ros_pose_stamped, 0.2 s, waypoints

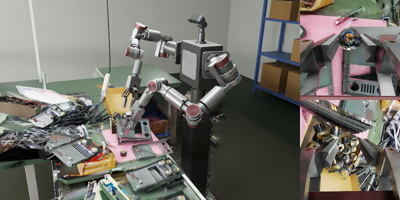R 450 -23 169, 34 21 -92, 90 22 38, 45. L 525 186 113, 34 -41 -85, -13 -91 39, 37. Camera 938 1738 880, -32 -88 -34, -94 34 0
right_pose: {position: {x: 0.4500, y: -0.0228, z: 0.1685}, orientation: {x: 0.595, y: 0.778, z: 0.191, w: 0.070}}
right_gripper: {position: 0.0446}
left_pose: {position: {x: 0.5249, y: 0.1865, z: 0.1129}, orientation: {x: 0.961, y: -0.026, z: 0.184, w: 0.207}}
left_gripper: {position: 0.0366}

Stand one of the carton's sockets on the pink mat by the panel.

right_pose: {position: {x: 0.4424, y: -0.0322, z: 0.1625}, orientation: {x: 0.586, y: 0.786, z: 0.181, w: 0.079}}
right_gripper: {position: 0.0433}
left_pose: {position: {x: 0.5247, y: 0.1966, z: 0.1061}, orientation: {x: 0.968, y: -0.026, z: 0.179, w: 0.176}}
left_gripper: {position: 0.0000}
